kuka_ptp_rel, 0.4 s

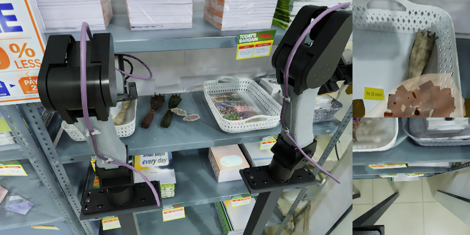R joints -80 70 73 -88 -28 -78, 106 -405 227, 47 -1 -88, -3 -100 -1, 93. L joints -1 73 31 10 -5 -4, 369 238 135, 85 8 -52, 9 -100 0, 70. Camera -348 139 521, 80 -13 -59, -16 -99 0

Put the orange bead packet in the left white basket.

L: PTP_REL {A1 9.62, A2 5.29, A3 2.04, A4 -0.75, A5 2.49, A6 1.43}
L: GRIP(65.9)
